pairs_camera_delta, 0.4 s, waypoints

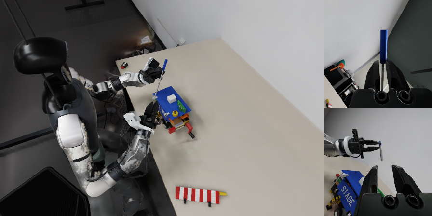R -30 -13 738, 28 -90 34, 66 -8 -75, 23. L -1 -150 794, 65 -9 -75, -71 -42 -57, 9. Camera 792, 0 -64 -77

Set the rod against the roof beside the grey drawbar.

R: position x=+20 y=-75 z=+27 rotation rx=-0.2 ry=+4.1 rz=-3.7 grip=+1 | L: position x=+0 y=+0 z=+0 rotation rx=+0.0 ry=+0.0 rz=+0.1 grip=-9
